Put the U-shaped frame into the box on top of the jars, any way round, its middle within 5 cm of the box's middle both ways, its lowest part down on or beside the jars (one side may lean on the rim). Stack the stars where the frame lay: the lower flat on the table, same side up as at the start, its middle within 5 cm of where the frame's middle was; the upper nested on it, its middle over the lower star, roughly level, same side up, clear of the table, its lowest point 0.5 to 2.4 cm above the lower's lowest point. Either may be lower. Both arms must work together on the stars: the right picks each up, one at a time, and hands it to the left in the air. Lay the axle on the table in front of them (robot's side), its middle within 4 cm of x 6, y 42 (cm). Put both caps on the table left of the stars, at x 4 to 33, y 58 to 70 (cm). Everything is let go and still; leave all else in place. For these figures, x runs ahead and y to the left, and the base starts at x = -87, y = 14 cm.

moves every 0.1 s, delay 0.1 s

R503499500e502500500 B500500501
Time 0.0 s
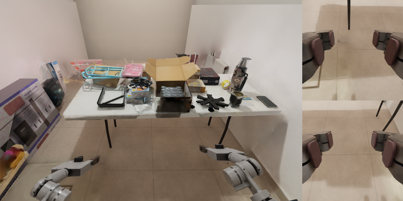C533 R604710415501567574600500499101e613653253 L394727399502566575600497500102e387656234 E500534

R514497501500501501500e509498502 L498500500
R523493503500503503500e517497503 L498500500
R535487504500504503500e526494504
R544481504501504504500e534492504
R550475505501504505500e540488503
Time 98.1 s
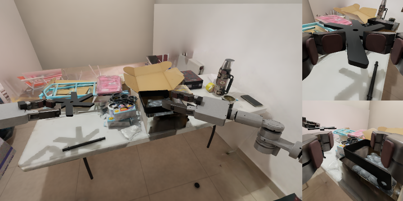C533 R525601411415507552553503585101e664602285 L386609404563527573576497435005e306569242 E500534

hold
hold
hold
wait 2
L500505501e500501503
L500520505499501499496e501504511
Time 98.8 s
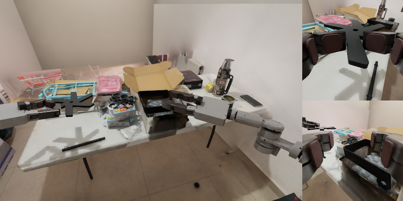C533 R525601411415507552553503585101e664602285 L386609403563527573576498435005e306569243 E500534

L500538510498502499496e502508521
L501553513e504513528
L499564515499501499496e507518530
L498570513e509523531
L495570511499499500496e511525527
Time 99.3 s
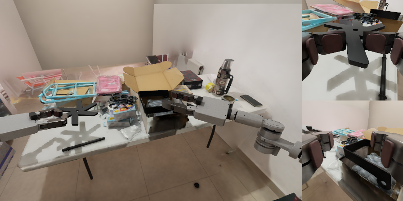C533 R525601411415507552553503585101e664602285 L385633410565526571574496433005e308575254 E500534

L496564507500498501496e511525521
L497552504e510521516
L498533501e507514510
L501513500e502505503
L501503500
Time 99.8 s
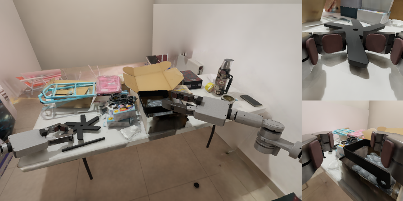C533 R525601411415507552553503585101e664602285 L383660412564528572575496434005e313585264 E500534

hold
hold
hold
L499500499500499500540
L499500498500499500540
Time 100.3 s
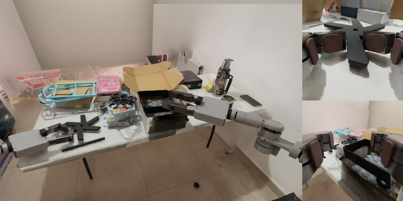C533 R525601411415507552553503585101e664602285 L383660413564528572575496434010e313585264 E500534

L498500498500500500540
L498500498500500500540
L498500499501500500540
L498500498500500500524
L499500498500500500509
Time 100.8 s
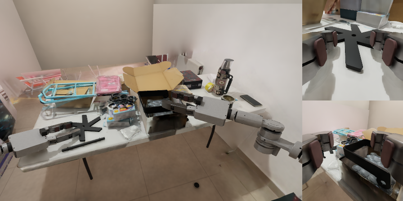C533 R525601411415507552553503585101e664602285 L384659412564526572575496434096e313585264 E500534

L499500498
L498501498
L498500498
hold
hold
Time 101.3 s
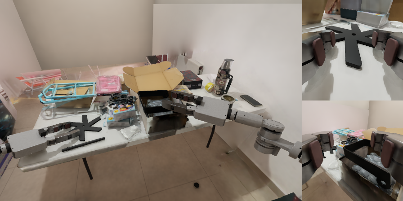C533 R525601411415507552553503585101e664602285 L383659412564526572575497434101e313585263 E500534

hold
hold
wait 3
L497485498e495490493
L490454491e487472479
L485433484e484463466
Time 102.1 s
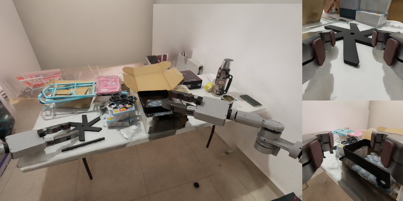C533 R525601411415507552553503585101e664602285 L382656409565527571575496434101e311583261 E500534

L485445486e489472468
L490472496e495488484
L497494500
L500500500
hold
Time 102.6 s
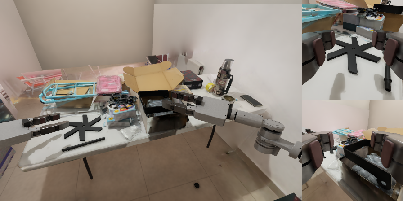C533 R525601411415507552553503585101e664602285 L376636405564526573576497435101e307573251 E500534

hold
R505504509499502499500e500499501
R519510531498510497500e500499501
R538510555498519496500e500499501
R554500566499525498500e499500501
R563483564502526501500e499500501
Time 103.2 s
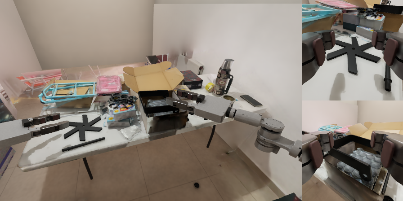C533 R537605428428512568569503572101e664601285 L376636405564526573576497435101e307573251 E500534

R557473549505521503500e499500501
R537477528504513503500e499501501
R514491510502505501500e500499501
R501499501
hold
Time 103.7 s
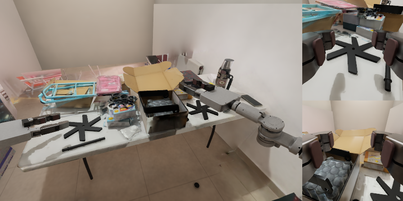C533 R557595445448505585585502552101e664601286 L376636405564526573576497435101e307573251 E500534

hold
hold
R508510504499503500500e499503498
R527536513497509500500e497512494
R548565517496515501500e494523487
R564585514497520500500e491531481
